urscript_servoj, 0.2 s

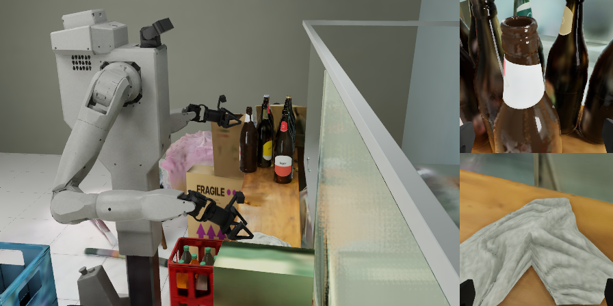R joints 22 -26 -16 113 -17 -37 25, 500 -379 91, 80 25 -54, 30 -95 -1, 89. L joints -33 2 13 -145 11 35 -12, 396 346 268, 93 29 -21, 30 -95 -2, 89. Camera 594 -1748 867, -10 93 -34, 99 11 0
servoj([0.3791, -0.4613, -0.2726, 1.9797, -0.2971, -0.6417, 0.4306]) # right
rq_move(3) # right
servoj([-0.5771, 0.0379, 0.2221, -2.5338, 0.1902, 0.6080, -0.2050]) # left
rq_move(3) # left

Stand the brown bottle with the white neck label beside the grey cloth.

rq_move(0) # right
servoj([-0.5322, 0.0462, 0.2586, -2.5497, 0.2284, 0.6363, -0.2345]) # left
